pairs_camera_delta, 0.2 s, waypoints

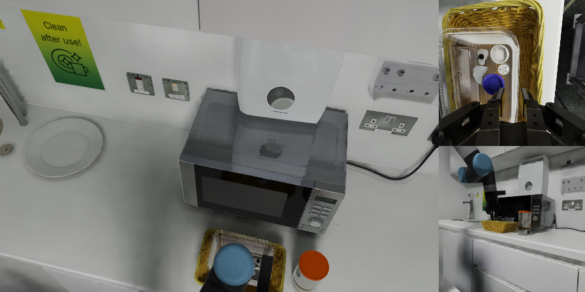R 44 336 922, 6 41 91, -22 89 -39, 22. Camera 1025, 0 -61 -79

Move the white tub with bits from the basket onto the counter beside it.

position x=+0 y=+0 z=+0 grip=-2
